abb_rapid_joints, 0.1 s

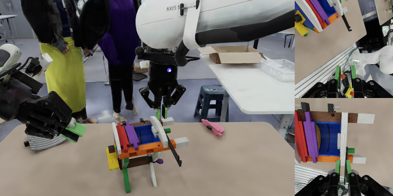R joints 29 4 8 -100 0 104 21, 464 -47 246, 0 4 -100, 31 -95 -4, 14. L joints -10 -55 -9 -155 -58 113 18, 284 136 306, 12 -77 -63, -29 -63 72, 22. Camera -90 -28 567, 90 3 -44, 3 -100 -2
T_ROB_R: MoveAbsJ [29.2,3.5,8.3,-99.5,0.5,104.2,21.0], vmax, fine, tool0;
T_ROB_R: g_MoveTo 14.4;
T_ROB_L: MoveAbsJ [-9.7,-55.4,-8.6,-155.4,-57.9,113.4,18.0], vmax, fine, tool0;
T_ROB_L: g_MoveTo 22.4;

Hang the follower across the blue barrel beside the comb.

T_ROB_R: MoveAbsJ [27.1,3.8,6.7,-98.7,1.3,103.5,16.8], vmax, fine, tool0;
T_ROB_R: g_MoveTo 15.3;
T_ROB_L: g_MoveTo 21.9;
